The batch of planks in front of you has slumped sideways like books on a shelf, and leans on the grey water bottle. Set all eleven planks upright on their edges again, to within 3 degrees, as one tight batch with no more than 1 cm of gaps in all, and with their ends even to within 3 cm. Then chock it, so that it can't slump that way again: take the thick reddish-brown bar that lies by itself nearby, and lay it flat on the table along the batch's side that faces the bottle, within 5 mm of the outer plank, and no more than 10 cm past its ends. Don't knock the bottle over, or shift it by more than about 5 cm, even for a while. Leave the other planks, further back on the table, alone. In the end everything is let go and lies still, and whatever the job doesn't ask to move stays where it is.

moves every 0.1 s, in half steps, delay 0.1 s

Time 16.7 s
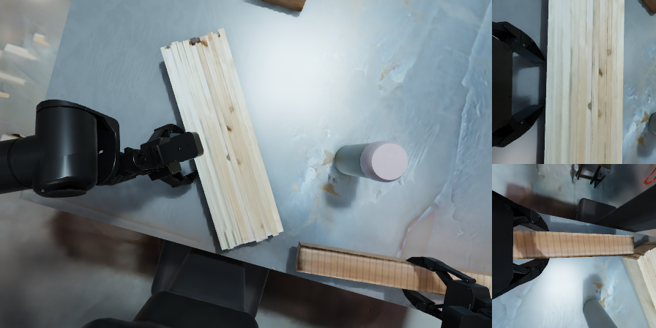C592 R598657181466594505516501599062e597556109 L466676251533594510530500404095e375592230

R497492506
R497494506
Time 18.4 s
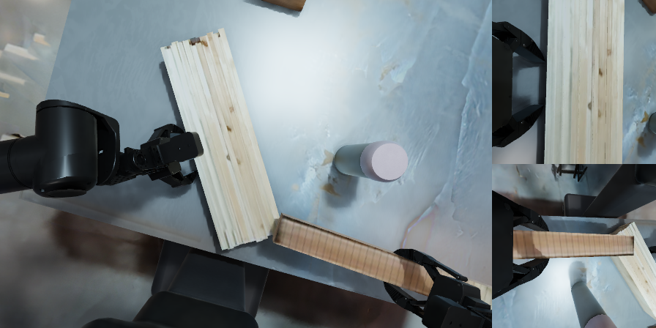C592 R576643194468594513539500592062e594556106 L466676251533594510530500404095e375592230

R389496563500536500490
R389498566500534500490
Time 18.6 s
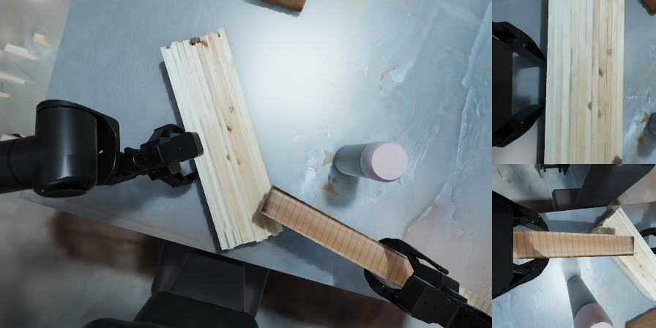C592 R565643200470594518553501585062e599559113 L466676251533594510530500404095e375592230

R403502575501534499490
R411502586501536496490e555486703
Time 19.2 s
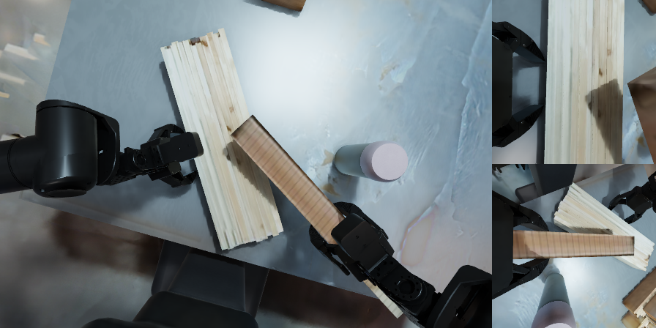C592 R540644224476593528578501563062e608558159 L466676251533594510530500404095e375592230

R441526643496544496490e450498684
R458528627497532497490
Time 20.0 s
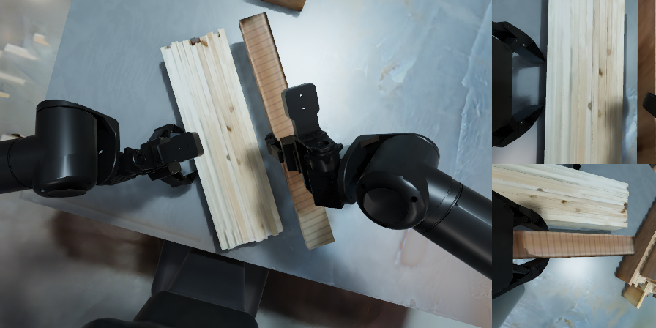C592 R524658267489594533595500530062e589563202 L466676251533594510530500404095e375592230

R498572516
R503550509
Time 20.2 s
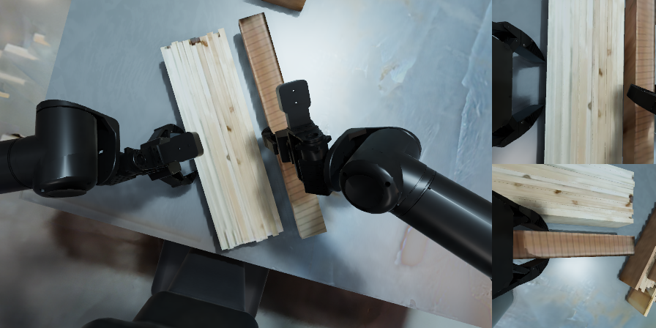C592 R523666268490594532596500530062e586567204 L466676251533594510530500404095e375592230

R504532504
R503526500
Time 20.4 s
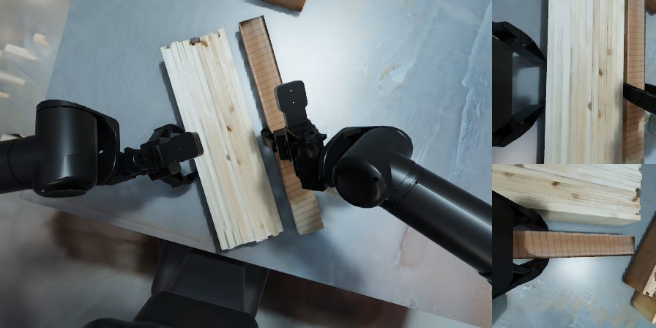C592 R523669269490594532596500529062e585569205 L466676251533594510530500404095e375592230

R503516500
R503508500
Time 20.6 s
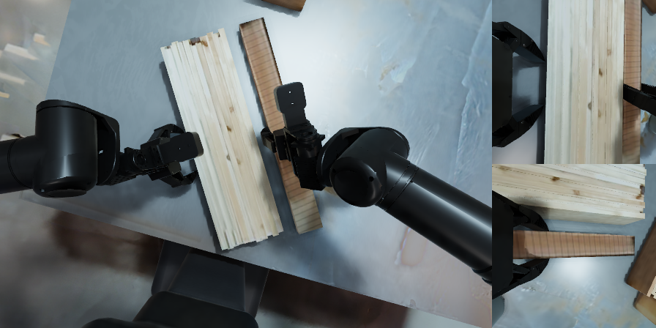C592 R523670269490594533596500529062e585569205 L466676251533594510530500404095e375592230

R504506499
R504506499
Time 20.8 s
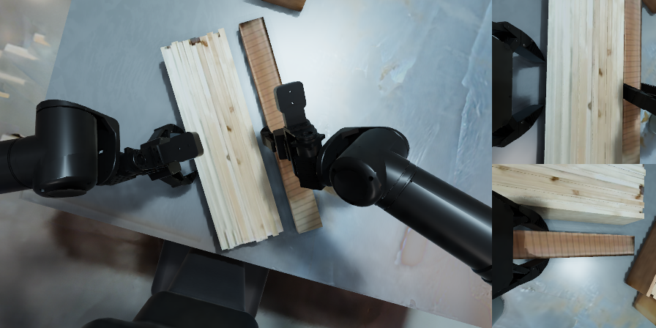C592 R523670269490594533596500529062e585569205 L466676251533594510530500404095e375592230

R504506499
R504506499
R504506499
R503506497
R503506497
R503506497
R503506497
R503506497
R503506497
R503506497500500500514
R503504497500500500507
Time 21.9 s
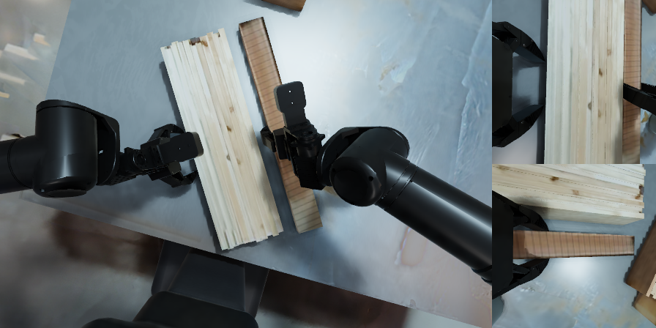C592 R523670270490594533596500529063e585570205 L466676251533594510530500404095e375592230

R504502496499500499511
R501496499500500500506
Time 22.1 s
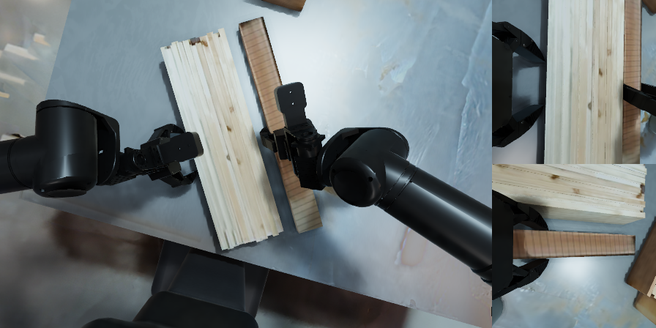C592 R524671269490594533596500529070e585570205 L466676251533594510530500404095e375592230

R500480500
R499464501
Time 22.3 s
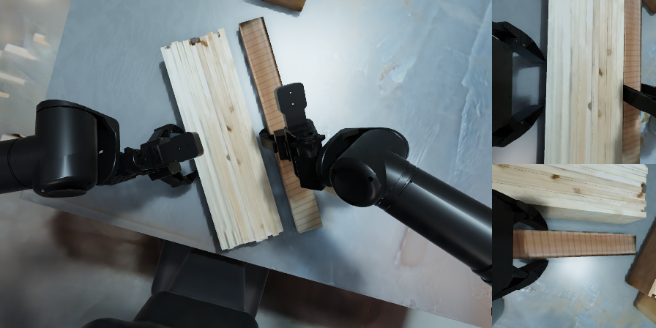C592 R524670268490594532596500529074e585569205 L466676251533594510530500404095e375592230

R499426504
R501396504
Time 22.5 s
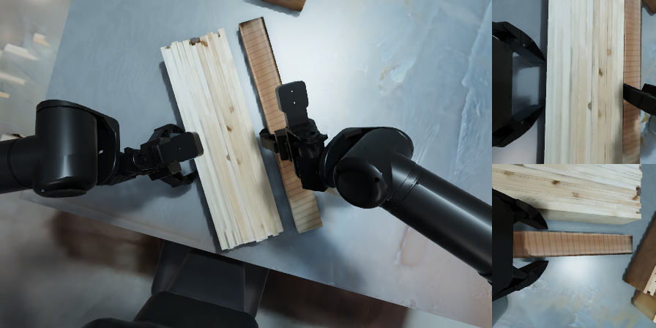C592 R524665268490594532596501529074e587566204 L466676251533594510530500404095e375592230

R505378511503500500516 L506500503
R508380509503498500516 L513500504
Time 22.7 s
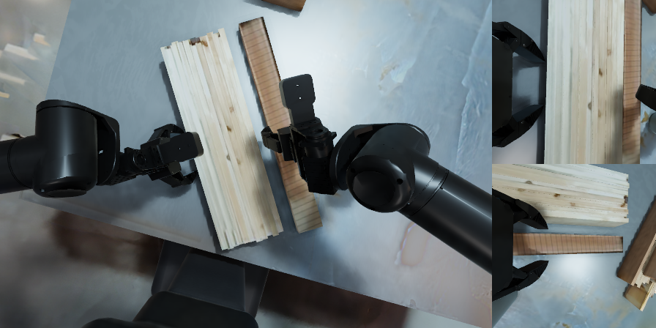C592 R524653269490594532596501528076e588560203 L467676251532594510530500404095e376592230

R507412507503498500518 L528500509
R507442507503500500511 L539500512
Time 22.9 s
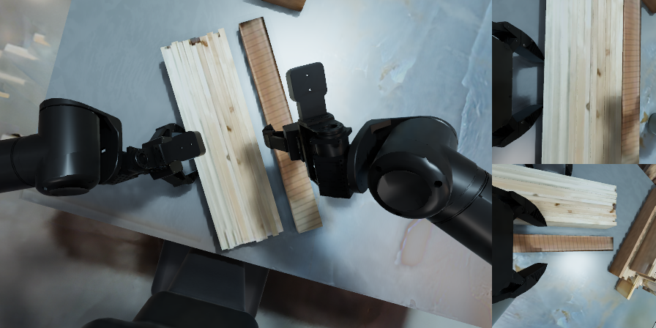C592 R525643270490594533596501529090e589556202 L469676252532594510530500404095e378593231

R503476500500498500505 L544500513
R501490501 L553494518
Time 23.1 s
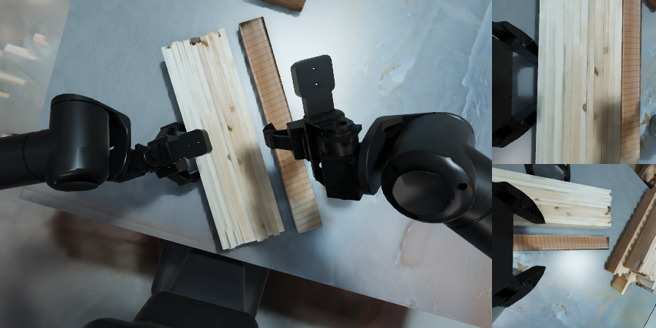C592 R526640270490594532596501529095e590554201 L471677253531595509530500404095e381595233

L555492516
L552492516
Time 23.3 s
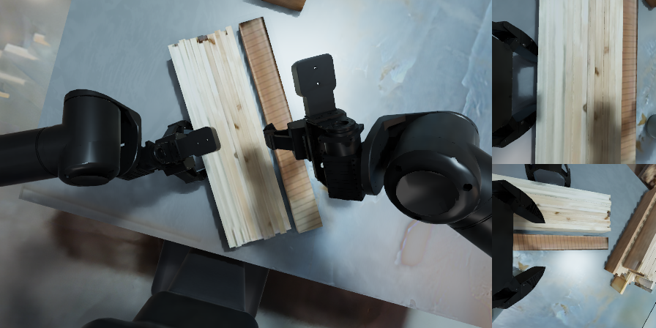C592 R526640269489594532596501529095e590554201 L476677254531595509529500404095e385597235

L545492515
L541492513
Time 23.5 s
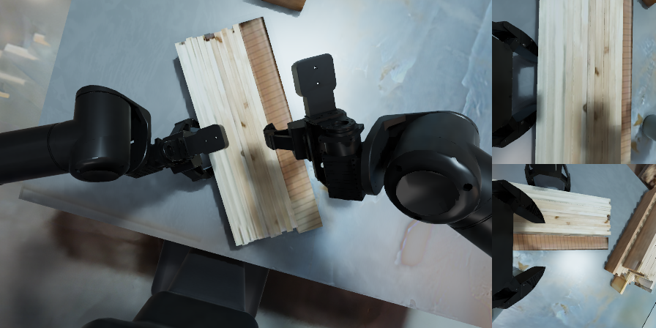C592 R526640269490594532596501529095e590554201 L479677255531595509529500404095e388598236

L534492512
L532490510e518492516
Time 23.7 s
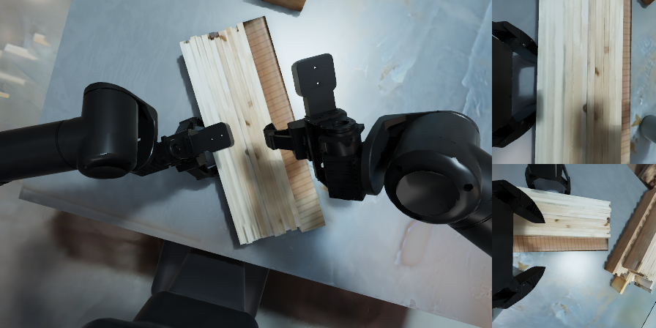C592 R526640270489594532596501529095e590554201 L481677256531595509529500404095e390598237

L514490506e501486510
L501490501
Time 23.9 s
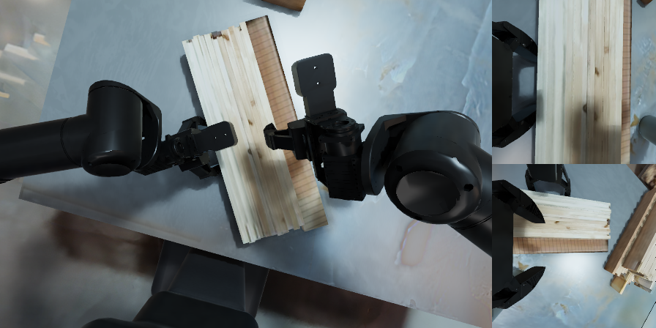C592 R526640270489594532596501529095e590554201 L482677256531595509529500404095e391597238

L499492501
hold
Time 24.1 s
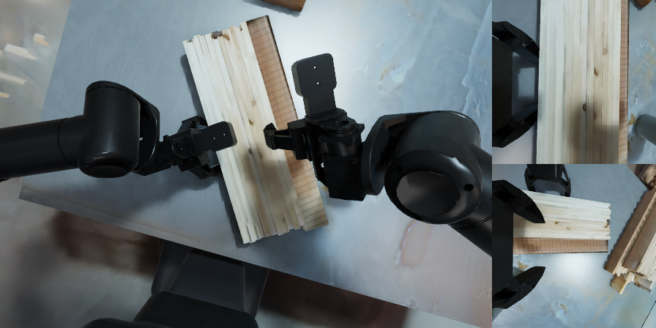C592 R526640270489594532596501530095e590554201 L482676256532594510530500404095e390597238

hold
hold
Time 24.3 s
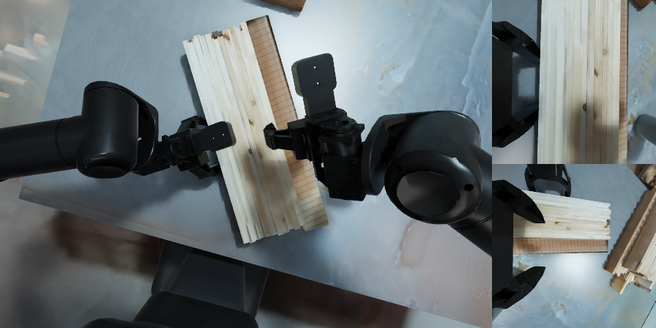C592 R526640270489594532596501530095e590554201 L482676256532594510530500404095e389596238

L487494496
L473490492
L465466487
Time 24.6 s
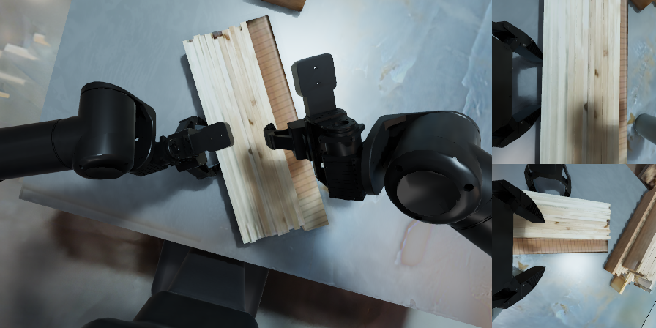C592 R526640270489594532596501530095e590554201 L479675256532594511530501404095e387595237

L466444485
L466416494
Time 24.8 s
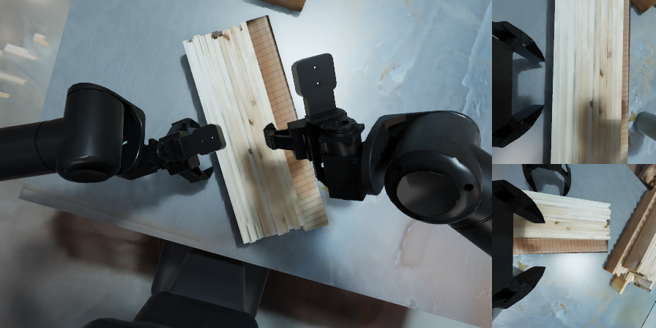C592 R526640270489594532596501530095e590554201 L475670253532594509530499404095e383592236

L465400495
L476420501
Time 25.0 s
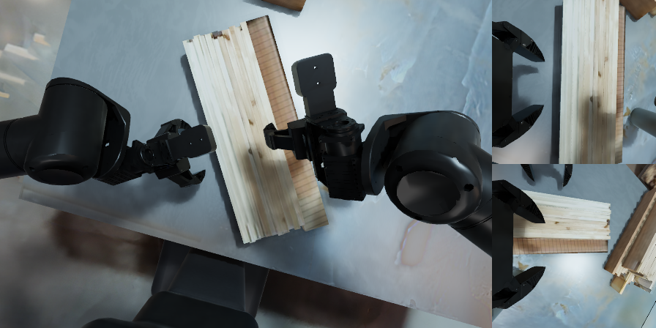C592 R526640270489594532596501530095e590554201 L472660252532594509530499405095e380588236

L486450503
L493478498
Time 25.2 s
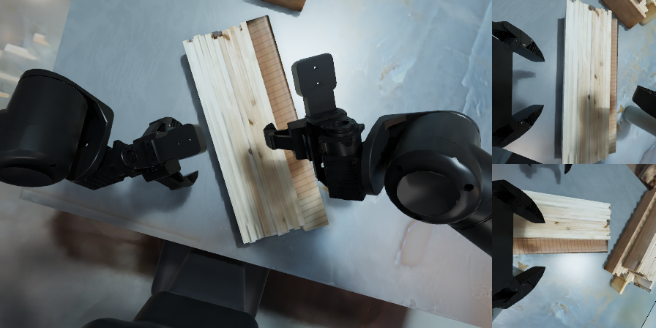C592 R526640270489594532596501530095e590554201 L470654252533594510530499405095e378585236

L497492503
hold
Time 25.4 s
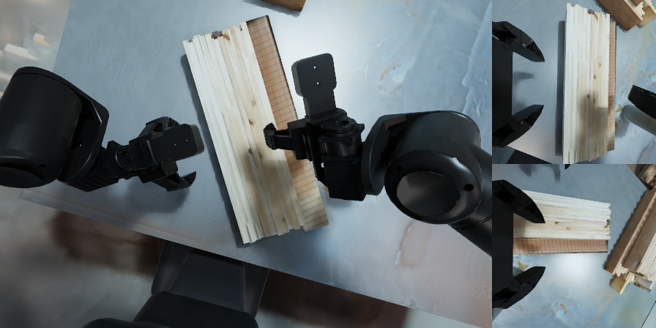C592 R526640270489594532596501530095e590554201 L470653252533594510530500404095e378584236

hold
hold
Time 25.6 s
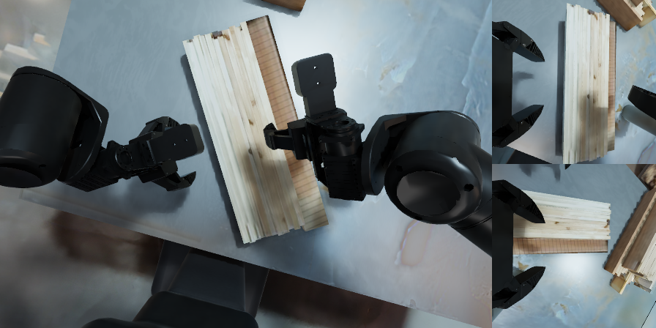C592 R526640270489594532596501530095e590554201 L470653252533594510530500404095e378584236

hold
hold
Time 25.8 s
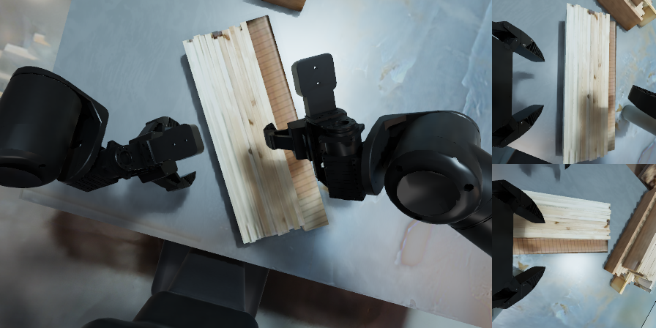C592 R526640270489594532596501530095e590554201 L470653252533594510530500404095e378584236

hold
hold
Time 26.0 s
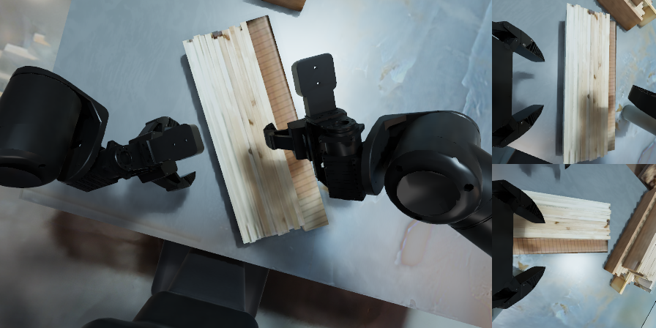C592 R526640270489594532596501530095e590554201 L470653252533594510530500404095e378584236

hold
hold
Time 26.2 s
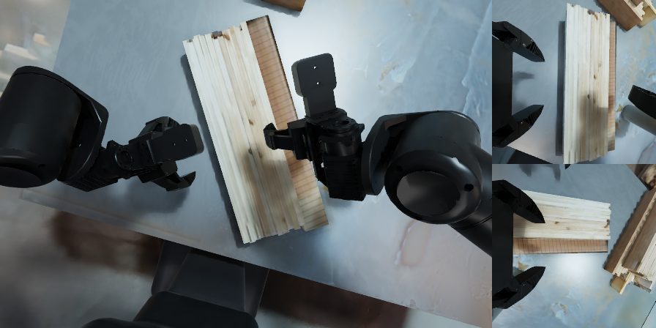C592 R526640270489594532596501530095e590554201 L470653252533594510530500404095e378584236

hold
hold
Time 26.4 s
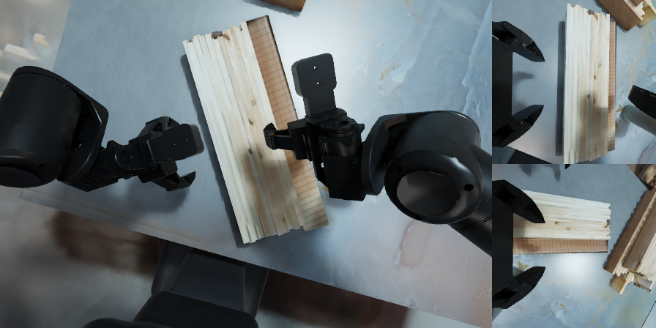C592 R526640270489594532596501530095e590554201 L470653252533594510530500404095e378584236

hold
hold
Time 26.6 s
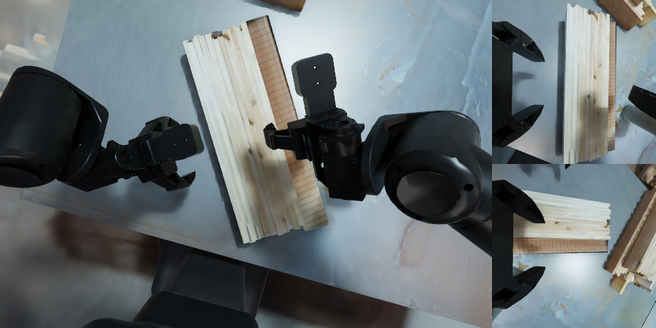C592 R526640270489594532596501530095e590554201 L470653252533594510530500404095e378584236

done
